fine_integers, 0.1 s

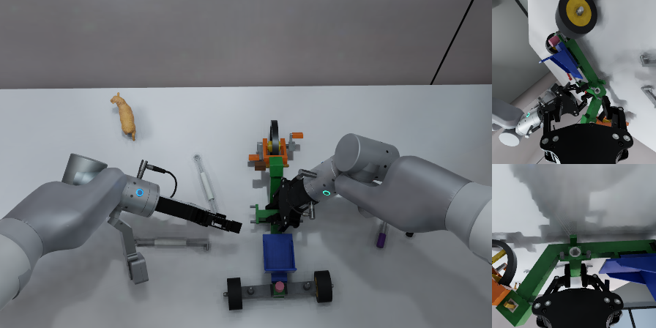R 495 32 63, -1 50 -86, -100 -3 0, 16. L 460 121 106, -7 -85 -51, 49 42 -76, 64. Camera 110 81 1052, 44 0 -90, 1 -100 0
49525,3247,6286,-19520,19006,5247,1595,45974,12079,10613,7122,24814,-14345,6361

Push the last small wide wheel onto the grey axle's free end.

49421,3361,6080,-19589,19006,5188,0,45966,12067,10603,7124,24832,-14341,6281
